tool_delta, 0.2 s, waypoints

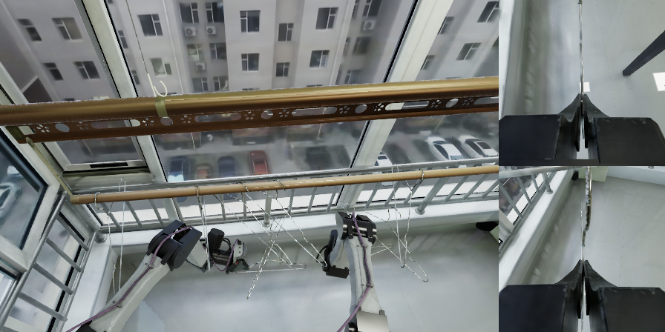R 465 1042 515, 92 23 31, 33 -2 -94, 2. L -19 1073 467, 91 40 -1, 0 -4 -100, 3. Camera 810, -1 71 70, 100 1 0

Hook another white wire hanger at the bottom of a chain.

R502500501500501501498 L500500500500500500497
